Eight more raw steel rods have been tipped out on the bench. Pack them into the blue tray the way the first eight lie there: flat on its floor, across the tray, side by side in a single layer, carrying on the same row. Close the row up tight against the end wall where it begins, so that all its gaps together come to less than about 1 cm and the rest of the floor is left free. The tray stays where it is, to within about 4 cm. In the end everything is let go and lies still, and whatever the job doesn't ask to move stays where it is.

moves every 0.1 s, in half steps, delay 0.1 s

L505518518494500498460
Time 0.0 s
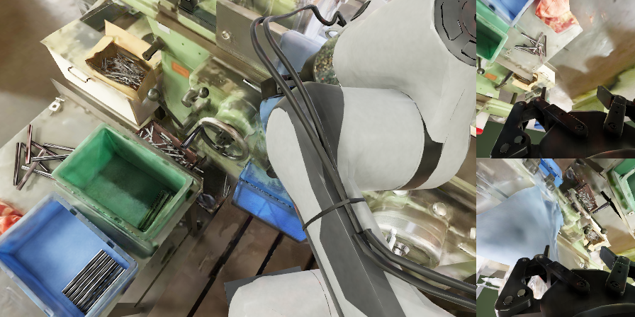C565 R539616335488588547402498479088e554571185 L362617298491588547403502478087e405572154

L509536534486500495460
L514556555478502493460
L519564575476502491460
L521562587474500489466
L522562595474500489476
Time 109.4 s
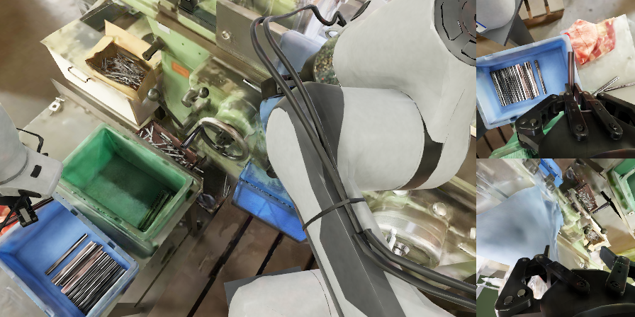C565 R539616335488588547402498479087e554571185 L410674288480597487437497577011e388545203

L540530460502472492490
L537520479504480492490
L534522493506482492490
L532522501506484492490
L532524503506484492490
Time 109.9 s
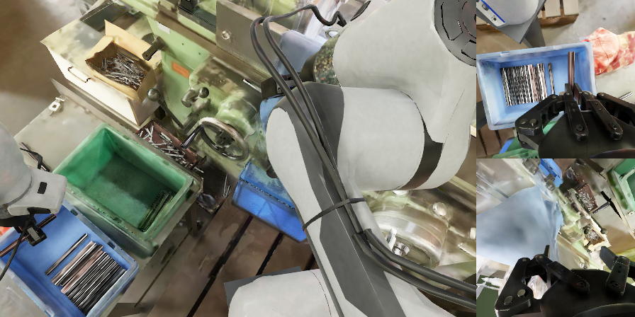C565 R539616335488588547402498479087e554571185 L412678281482597484428498569011e388546200

L530524505504486492490
L530524507504486492490
L530526509504486492490
L530528509504486492490
L528526511504488494490
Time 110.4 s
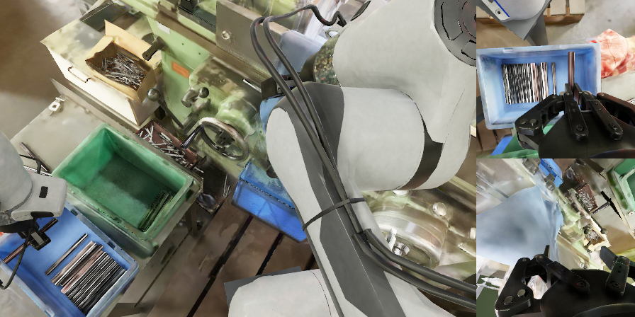C565 R539616335488588547402498479087e554571185 L412681279484597483424499565011e388546201

L528520513502490494490
L525514515502492494490
L527510517504494494490
L525508519504494494490
L525508519504494494490
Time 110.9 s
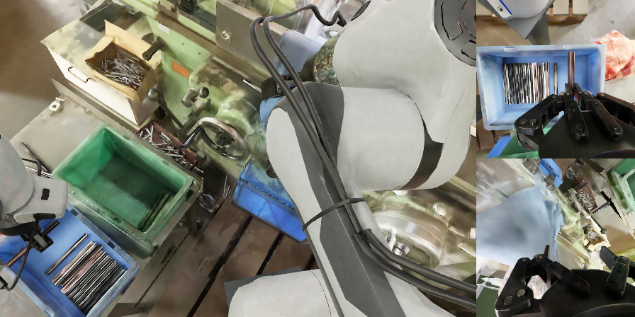C565 R539616335488588547402498479087e554571185 L413683279485597483422499563011e389545202

L521508515502496496490
L516506511
L512502508
L506498506
L502496506
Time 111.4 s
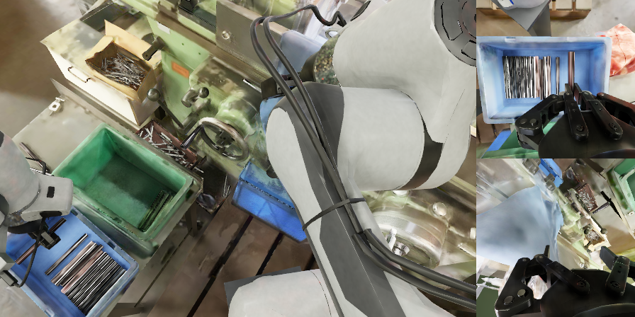C565 R539616335488588547402498479087e554571185 L416684280487598484421500561011e389545205

L500496502
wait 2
L498498498
L498498498
L498498498
L498498498
L498498498
L498498498
L498498498
L494522496
L490546496
L490574496
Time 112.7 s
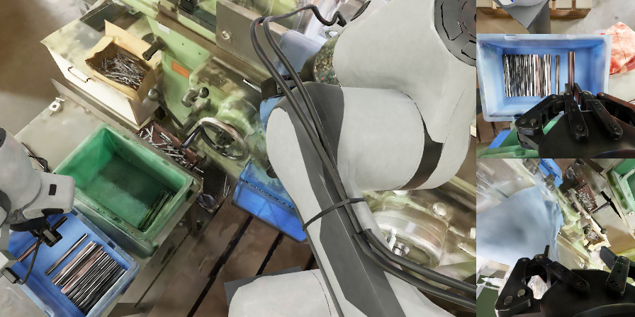C565 R539616335488588547402498479087e554571185 L416685280487598483421500561011e391545208

L490600500
L490606500
L488604502
L490596504
L490580506
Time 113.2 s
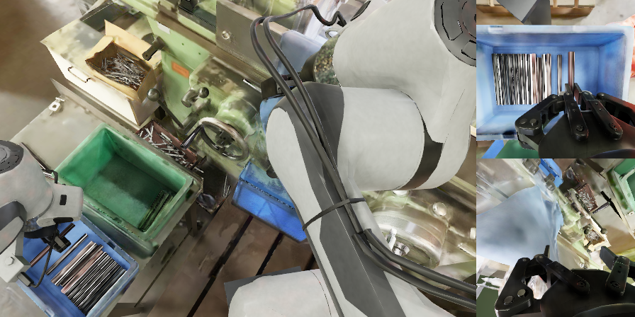C565 R539616335488588547402498479087e554571185 L416698280488598483421501561011e396545220

L490568506
L492556508
L492546512
L494538512
L496526510
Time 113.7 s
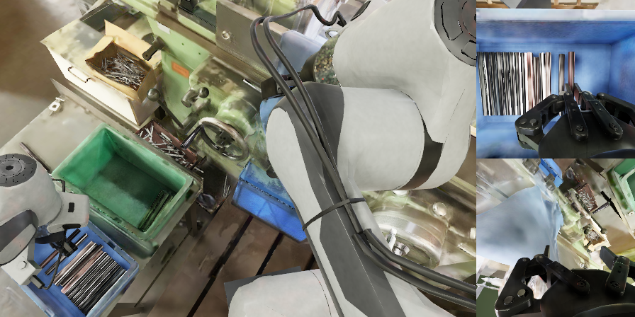C565 R539616335488588547402498479087e554571185 L415709279488598482421501561011e401547232

L498518508
L502512504
L506508500506504500490
L510508496506504500490
L514508493504504500490
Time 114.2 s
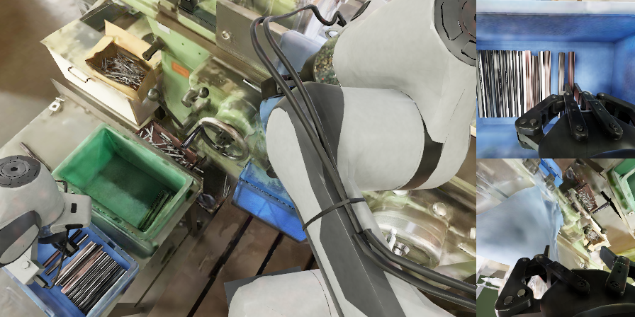C565 R539616335488588547402498479087e554571185 L416710279487598482420501560011e402548235

L510508492504504500514
L508508492504504500506
L504508494504502500506
L502508494
L502508494
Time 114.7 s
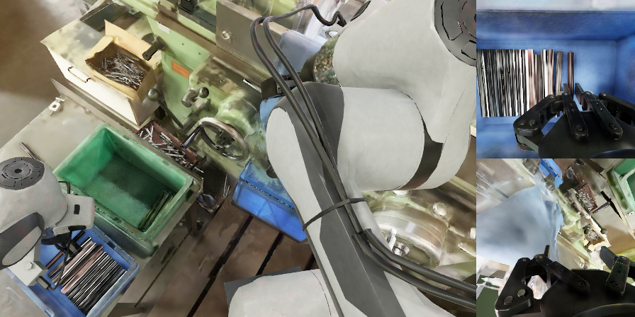C565 R539616335488588547402498479087e554571185 L417710279487598482421501561017e402548235

L502508496
L500508494
L498506496
L498504496
hold
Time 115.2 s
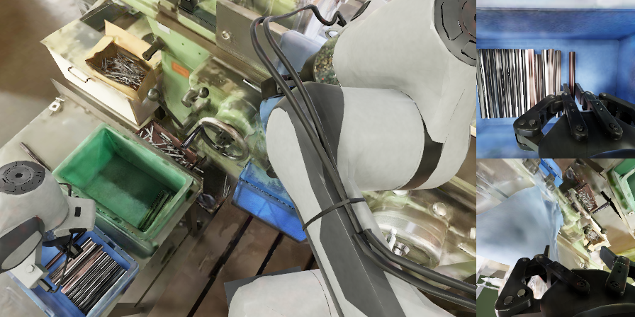C565 R539616335488588547402498479087e554571185 L417711278487598484421500562017e402548236

hold
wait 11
L498474498500496500500
L498446500500492500500
L496412506498478500500
L493378518498462498500
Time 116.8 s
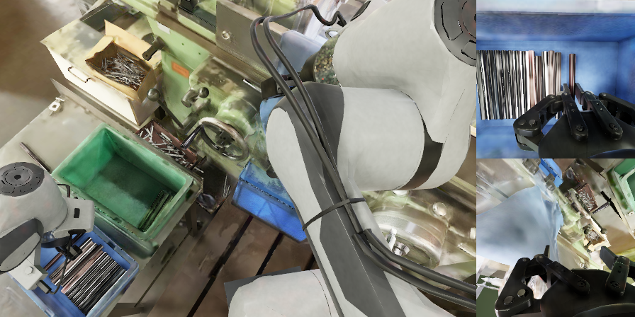C565 R539616335488588547402498479087e554571185 L417710277487598483420500560017e401547233

L491358536500452496513
L486348549502446494513
L475356563502444492510
L471366571500444492500
L467388579498446492500
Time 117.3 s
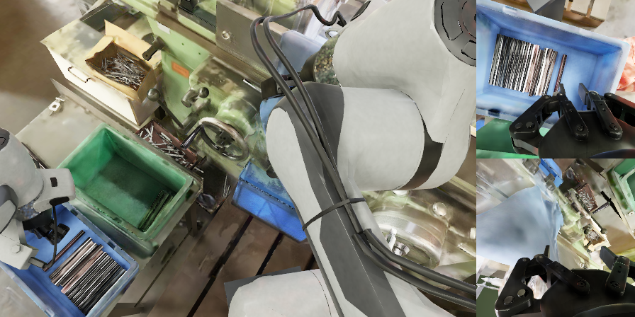C565 R539616335488588547402498479087e554571185 L413692283491598480406499535030e394544217

L467406583498450492500
L475426571496458494500
L473440575496460494500
L471448581494458494500
L475458575494464494500
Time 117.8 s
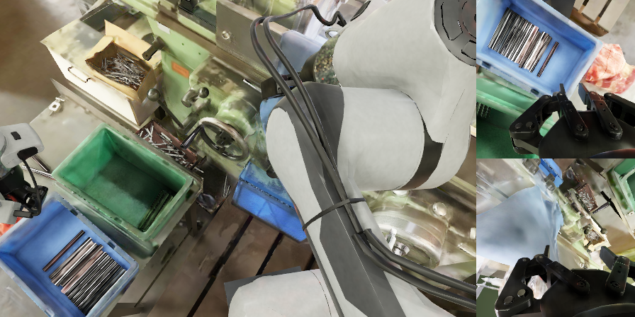C565 R539616335488588547402498479087e554571185 L405679296498598480400499506030e392544214

L469464583494462494500
L466468589494460494500
L471472583494462494500
L466476589494462494500
L464480593496458494500
